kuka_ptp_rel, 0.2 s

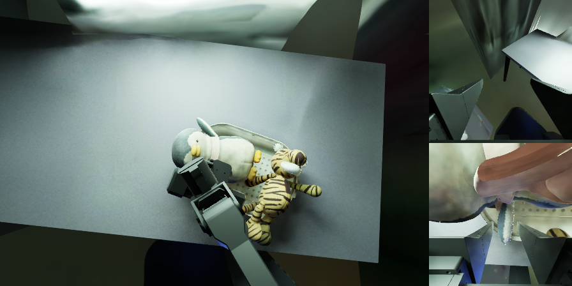R joints -12 97 67 -44 -2 54, 353 -318 68, 27 -2 -96, -88 -41 -24, 43. L joints 0 70 74 -44 1 1, 356 246 280, 77 -2 -64, -3 -100 0, 86. Camera 360 -332 852, 7 -11 -99, -69 -72 4

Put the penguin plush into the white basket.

R: PTP_REL {A1 -0.25, A2 -2.18, A3 3.29, A4 -5.54, A5 -0.07, A6 -0.26}
R: GRIP(43.0)
